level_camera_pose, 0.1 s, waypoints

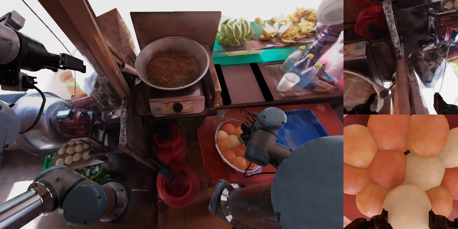R 364 760 239, 16 98 7, -42 0 91, 57. L -334 329 341, 4 87 49, -99 -1 10, 87. Camera 843, -4 89 46, 100 5 0
R591690310516598507458500591057 L417582335504587549401499510087

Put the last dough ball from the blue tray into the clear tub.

R591691310515599507459500591064 L417582335504587549401499510088
